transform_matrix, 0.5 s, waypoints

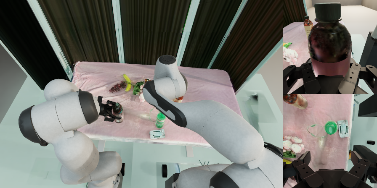R 381 -24 322, 2 1 -100, -100 -6 -2, 85. L 356 204 183, 9 -93 -36, -100 -9 -1, 60. Camera -115 42 1098, 57 3 -82, 9 -100 2
right matrix: 0.060 -0.998 0.021 0.381 -0.998 -0.060 0.006 -0.024 -0.005 -0.021 -1.000 0.322; gripper: 0.085
left matrix: 0.019 -0.996 0.091 0.356 -0.360 -0.092 -0.928 0.204 0.933 -0.015 -0.361 0.183; gripper: 0.060

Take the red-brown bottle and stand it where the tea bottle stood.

right matrix: 0.059 -0.998 0.000 0.368 -0.998 -0.059 0.000 -0.048 0.000 0.000 -1.000 0.325
left matrix: 0.024 -0.998 0.058 0.336 -0.348 -0.063 -0.936 0.239 0.937 0.002 -0.348 0.119; gripper: 0.020
